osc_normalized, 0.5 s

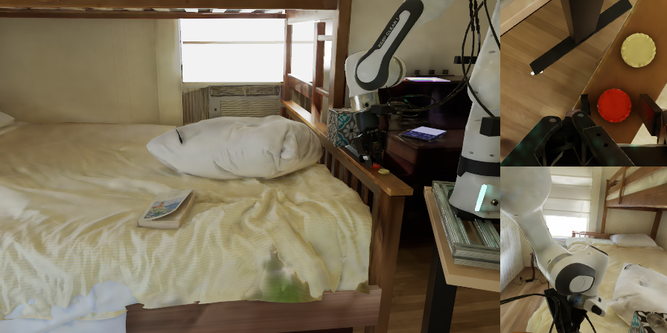R 275 -107 203, -24 18 -95, 60 80 0, 49. Camera 313 1199 590, 26 -91 -31, -96 -28 1

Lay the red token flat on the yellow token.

[0.000, 0.000, 0.000, 0.000, 0.000, 0.000, -0.13]
